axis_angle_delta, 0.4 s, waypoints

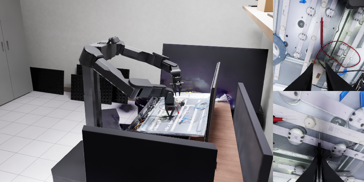R 644 -41 86, 7 0 -100, 29 -96 2, 7. L 662 125 188, 16 -13 -98, -95 -30 -11, 24. Base. Camera 959 -1674 875, -31 89 -34, 94 33 0

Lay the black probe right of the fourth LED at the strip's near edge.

right position: -0.1 0.0 -0.1; gripper: 1.8
left position: 0.0 0.0 0.0; rotation: 0.81 0.31 0.50 0.1; gripper: 2.5
base: 0.0 0.0 0.0
